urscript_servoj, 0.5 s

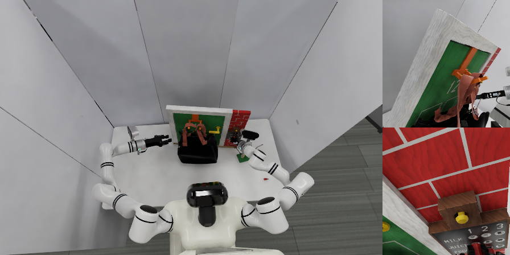R joints 25 79 -120 -103 -151 -54 -108, 478 -234 185, 68 13 -72, -14 -94 -30, 12. L joints -31 -78 96 46 48 82 -117, 438 173 324, 32 -90 -30, -78 -43 45, 36. Camera -85 50 1371, 49 -1 -87, -6 -100 -2
servoj([0.4370, 1.3868, -2.1024, -1.8021, -2.6362, -0.9493, -1.8777]) # right
rq_move(204) # right
servoj([-0.5485, -1.3673, 1.6689, 0.8018, 0.8420, 1.4275, -2.0336]) # left
rq_move(100) # left

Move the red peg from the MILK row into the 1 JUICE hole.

servoj([0.4320, 1.3905, -2.1023, -1.8048, -2.6508, -0.9442, -1.8745]) # right
rq_move(140) # right
